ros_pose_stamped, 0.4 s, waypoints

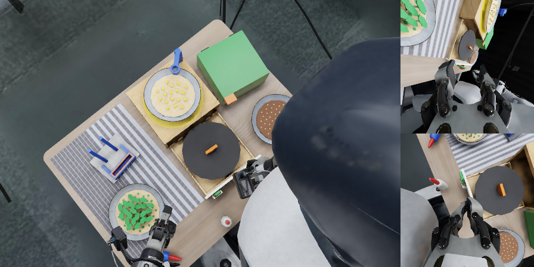R 148 4 143, 26 61 -75, 93 -37 1, 0. L 209 226 195, 45 -68 -57, 37 -44 82, 51. Camera 176 135 1134, 15 -13 -98, -65 -76 0
right_pose: {position: {x: 0.1483, y: 0.0037, z: 0.1435}, orientation: {x: -0.774, y: -0.524, z: -0.298, w: 0.195}}
right_gripper: {position: 0.0000}
left_pose: {position: {x: 0.2086, y: 0.2261, z: 0.1953}, orientation: {x: 0.840, y: 0.283, z: 0.118, w: 0.447}}
left_gripper: {position: 0.0510}

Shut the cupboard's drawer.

right_pose: {position: {x: 0.1285, y: -0.0386, z: 0.1193}, orientation: {x: -0.826, y: -0.416, z: -0.340, w: 0.171}}
left_pose: {position: {x: 0.1861, y: 0.2645, z: 0.1773}, orientation: {x: 0.898, y: 0.303, z: 0.062, w: 0.314}}
left_gripper: {position: 0.0524}
